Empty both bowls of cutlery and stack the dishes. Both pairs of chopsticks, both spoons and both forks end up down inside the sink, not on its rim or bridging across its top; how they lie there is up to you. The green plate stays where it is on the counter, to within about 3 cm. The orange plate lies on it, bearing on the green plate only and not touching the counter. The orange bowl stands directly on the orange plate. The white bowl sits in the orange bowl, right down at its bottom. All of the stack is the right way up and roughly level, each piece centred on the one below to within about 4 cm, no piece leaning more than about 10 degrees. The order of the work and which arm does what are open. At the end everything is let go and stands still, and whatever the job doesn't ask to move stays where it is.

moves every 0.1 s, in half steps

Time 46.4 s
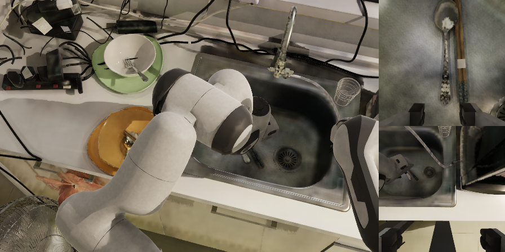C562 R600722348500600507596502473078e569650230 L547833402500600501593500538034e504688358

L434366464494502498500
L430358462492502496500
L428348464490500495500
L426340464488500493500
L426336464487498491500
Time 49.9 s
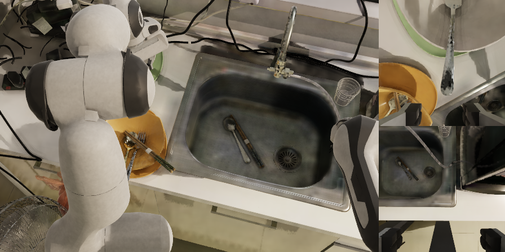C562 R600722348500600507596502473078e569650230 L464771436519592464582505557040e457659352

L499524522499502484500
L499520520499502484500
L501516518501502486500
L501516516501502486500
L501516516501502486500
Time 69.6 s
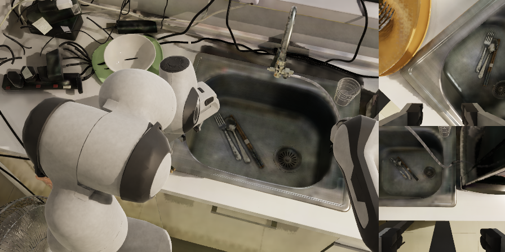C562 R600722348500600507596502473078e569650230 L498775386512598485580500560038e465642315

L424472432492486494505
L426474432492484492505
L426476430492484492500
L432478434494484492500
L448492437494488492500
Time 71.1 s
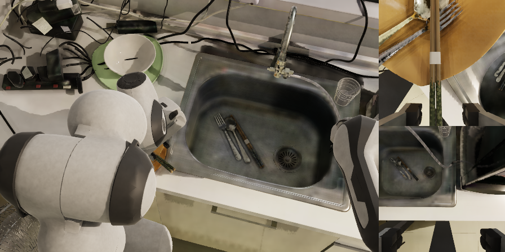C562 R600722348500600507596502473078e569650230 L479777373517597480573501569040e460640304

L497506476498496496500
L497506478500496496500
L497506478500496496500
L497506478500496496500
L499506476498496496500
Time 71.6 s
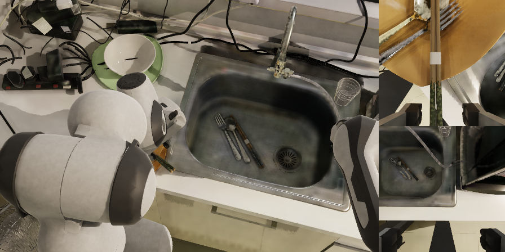C562 R600722348500600507596502473078e569650230 L479777373517597480573501569040e460640304

L499506476498496496500
L499504478
L499502484
L499500486
L499500486
L499500486
L499500486
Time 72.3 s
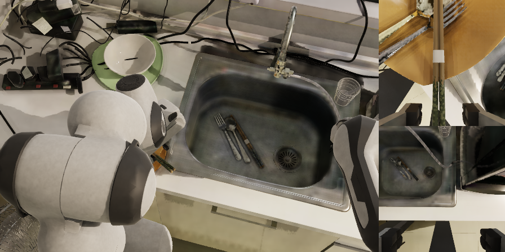C562 R600722348500600507596502473078e569650230 L479777372518596480572501569040e460640304

L499500486
L499500486
L501498490
L502496494
L504494496
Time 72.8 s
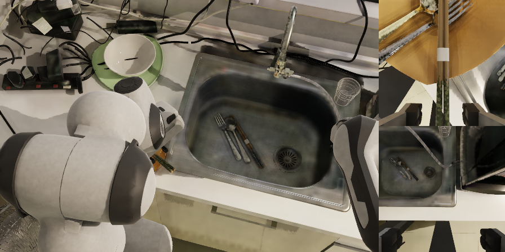C562 R600722348500600507596502473078e569650230 L478778370519596479572501570040e460640304

L504494498
L504494498
L504494498
L504494496
L504494496
L504494496
L504494498
L504494498
L504494498
L504494498
L504496496
L504496496
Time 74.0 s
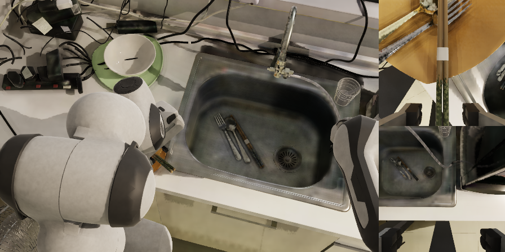C562 R600722348500600507596502473078e569650230 L478778370519596480572501570040e460640304

L502498498
L502498498
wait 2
L506506496
L508516494
L508524492
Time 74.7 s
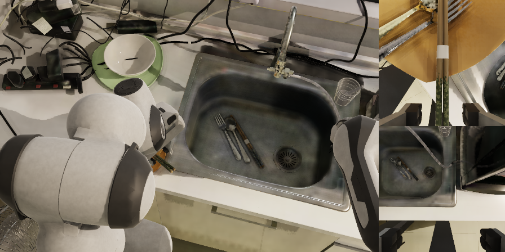C562 R600722348500600507596502473078e569650230 L479778370519596481571500570040e460640304

L508532492
L508538494
L508544496
L508546498
L508544500
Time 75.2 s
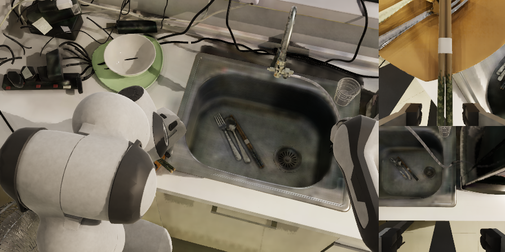C562 R600722348500600507596502473078e569650230 L480782368520596482571498570040e461640306

L506538502
L506532504
L506526506
L506522506
L506518508496500500495
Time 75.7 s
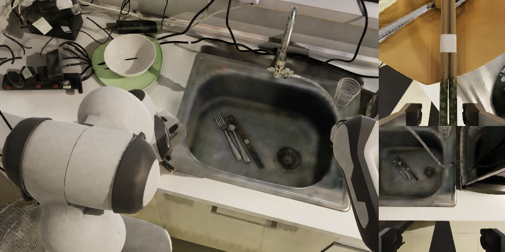C562 R600722348500600507596502473078e569650230 L480784367520596482571499570040e461641309

L506518508496500500495
L506516508496500500495
L504516508496502502491
L504516508496502502495
L504516508496502502491
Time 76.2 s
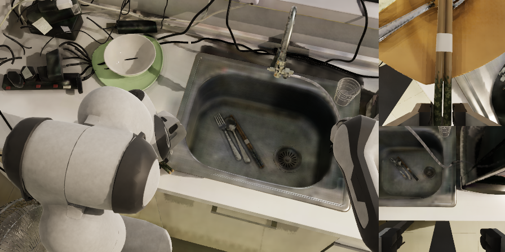C562 R600722348500600507596502473078e569650230 L480784367520596482571498571021e461641310

L504516508496502502491
L504518508496502502491
L504518508496502502492
L504516508496502502495
L504516508496500502495
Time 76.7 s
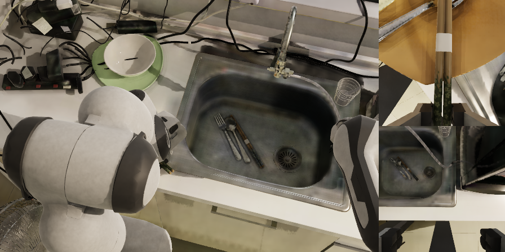C562 R600722348500600507596502473078e569650230 L480785367520596482571498570017e461641309

L511470517500504506506
L516426527507506512500
L522382537511508515500
L522346539515508517500
L510374525513506513500
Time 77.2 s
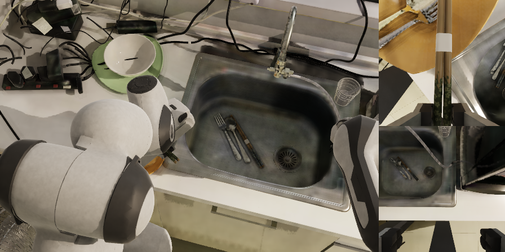C562 R600722348500600507596502473078e569650230 L485772372515598486574498567017e460640299

L495416510509502512500
L484462497503500510500
L480492493499498510500
L481504491497498510500
L482504493497500510500
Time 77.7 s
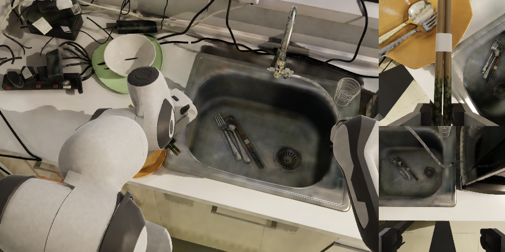C562 R600722348500600507596502473078e569650230 L486764373515598490575496566017e458641287

L484502497497500510500
L484500497497500510500
L484500499497500510500
L484500499497500510500
L486500499497500510500
L486500499497500510500
L486500499497498510500
L486500499497498510500
L486500499497498510500
L484500499497500510500
L511506511499502510500
L540514526501504510500
L566520538501506510500
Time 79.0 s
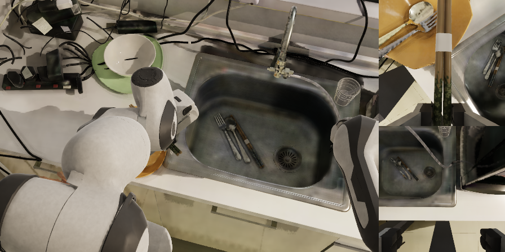C562 R600722348500600507596502473078e569650230 L487764374512599490576497565017e459641288

L560520538500504508500
L571526546498506506500
L575532552498506506500
L586534557498506506500
L571530548498506504500
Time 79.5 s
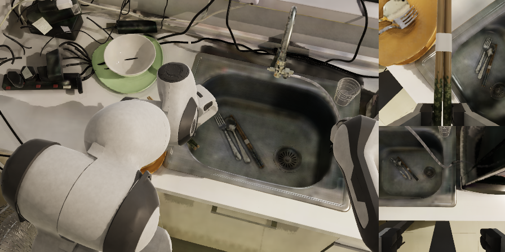C562 R600722348500600507596502473078e569650230 L499766379509599492578498563017e463640299

L575534548498506504500
L577536549498506506500
L585536553500506506500
L571532546500506504500
L575538544500506504500
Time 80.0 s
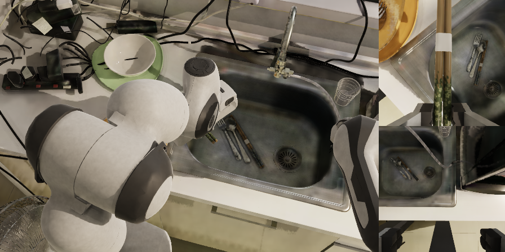C562 R600722348500600507596502473078e569650230 L512770386507599493580498560017e468642312

L577546544500506504500
L585552545502506504500
L570546538500506504500
L572556536500506504500
L572564534500506504500
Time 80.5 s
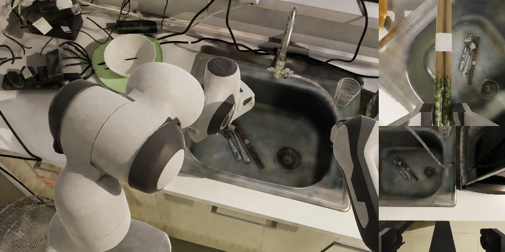C562 R600722348500600507596502473078e569650230 L523776390505600494583499556017e472645324

L578570535502506504500
L564560530
L562570526502506502500
L560578524502506504500
L562586524504506504500
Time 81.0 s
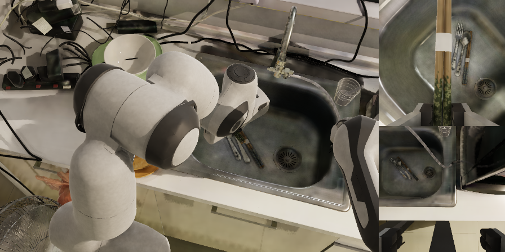C562 R600722348500600507596502473078e569650230 L534786392504600496585499553017e479651336

L551572521502504504500
L551580519502504504500
L549586517502506504500
L553594517504506504500
L543580515504504504500
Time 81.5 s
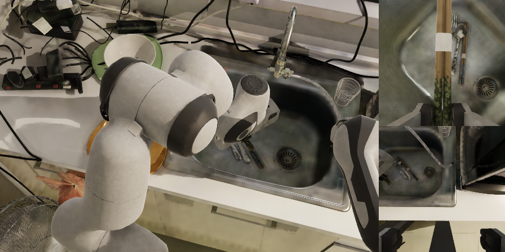C562 R600722348500600507596502473078e569650230 L542798393503600497587499549017e487659344

L545584515504504504500
L547588515504504504500
L551596517504504504500
L541582518504504504500
L541588518
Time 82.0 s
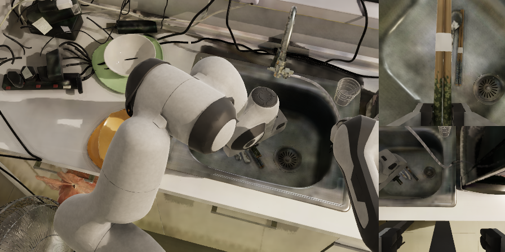C562 R600722348500600507596502473078e569650230 L549811392501600497588500547017e496669350

L543592519
L545600521504502502500
L539584520
L539590522
L539594524
